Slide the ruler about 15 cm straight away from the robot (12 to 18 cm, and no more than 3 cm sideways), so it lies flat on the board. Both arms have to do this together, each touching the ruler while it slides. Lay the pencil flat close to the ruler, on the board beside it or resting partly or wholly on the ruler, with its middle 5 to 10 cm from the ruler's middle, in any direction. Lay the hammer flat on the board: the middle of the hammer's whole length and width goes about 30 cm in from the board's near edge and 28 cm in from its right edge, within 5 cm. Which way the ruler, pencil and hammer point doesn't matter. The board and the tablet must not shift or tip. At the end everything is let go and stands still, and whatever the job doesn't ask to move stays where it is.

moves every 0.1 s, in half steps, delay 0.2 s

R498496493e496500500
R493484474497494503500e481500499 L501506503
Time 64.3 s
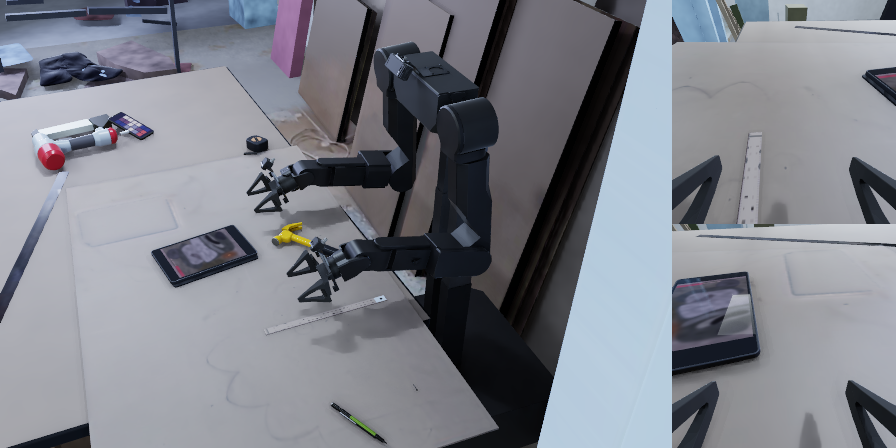C534 R439786701413539470468501595099e548780750 L476780594410533470468499595099e593781624

R490468441492486505500e464500500 L501506503
R482448415486480510500e441498498 L501504503
R480430392484476513500e420494498
R488426381487472512500e409490499
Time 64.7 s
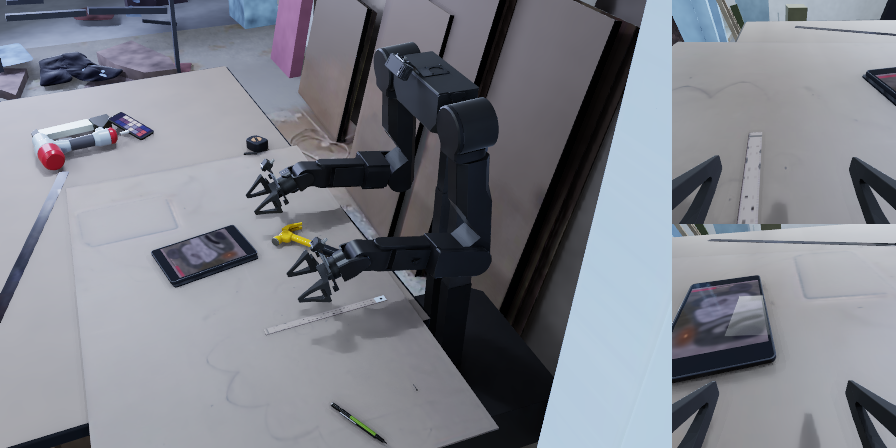C534 R438781691415535462462506592099e543780750 L476780594410533470468499595099e593781624

R501426364488466510500e399484497
R512428362488464509500e391476494
R523432361490460509500e387468495
R536442368495460509500e385460494
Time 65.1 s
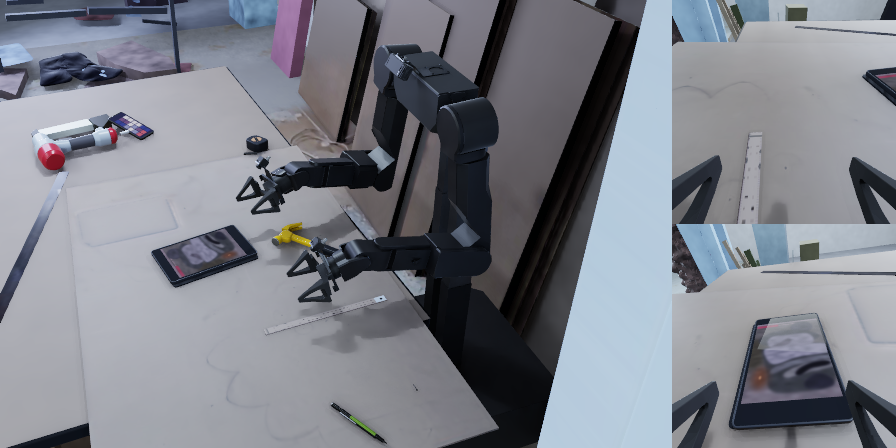C534 R439767665423525442443514581099e525777748 L476780594410533470468499595099e593781624

R545458378500460504500e383450493
R555474390508460503500e385442494
R554490411512464502500e389436494
R554510428516466502500e398430494
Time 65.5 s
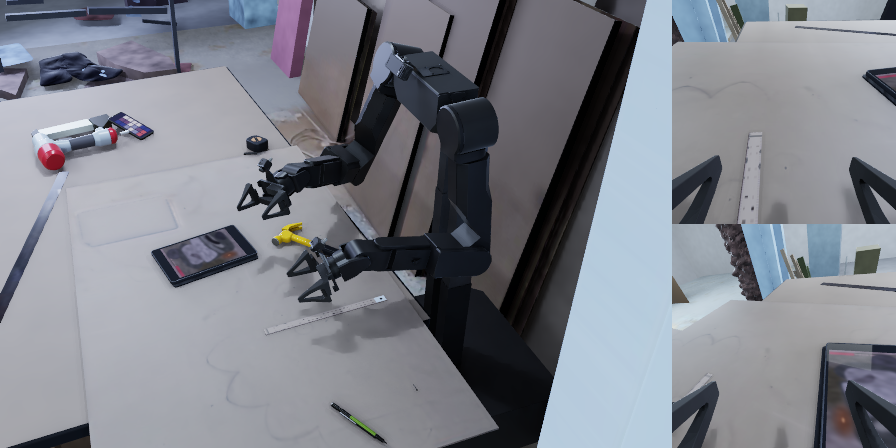C534 R449757640441521422423516562099e504769746 L476780594410533470468499595099e593781624

R546528449523472502500e406426495
R537542469525478501500e414424496
R528550487527480501500e424424498
R515556506530484500500e434424501
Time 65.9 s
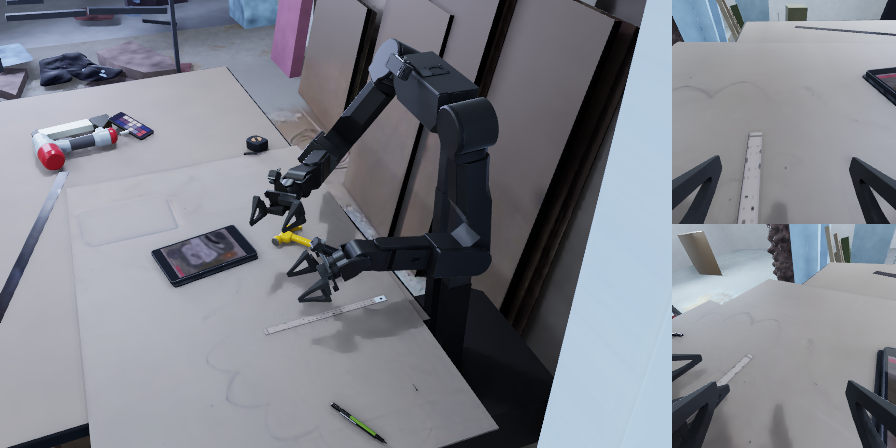C534 R460761627459532415412512547099e485756744 L476780594410533470468499595099e593781624

R501558520530492500500e444428503
R492554527526494503500e452434502
R492548529525496503500e463444503
R484540532521500501500e471454504
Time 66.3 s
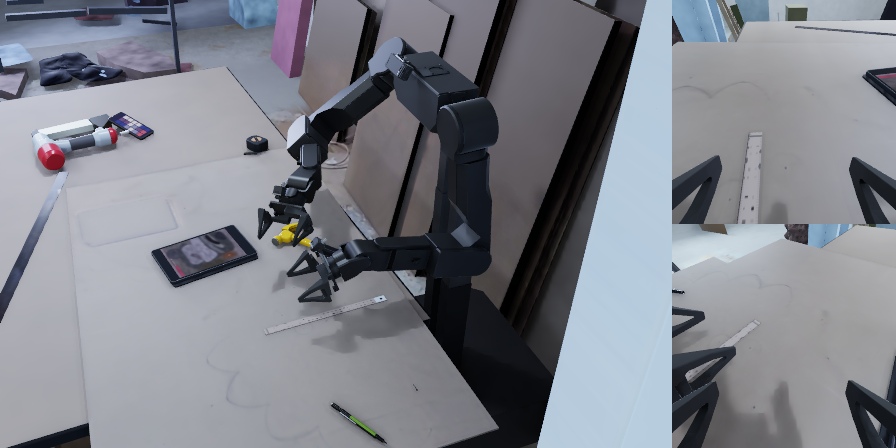C534 R464772629467548418409505540099e474744743 L476780594410533470468499595099e593781624

R483528528515500501500e479464505
R484518522509500503500e487476506
R486508514506502502500e493486506
R488502509
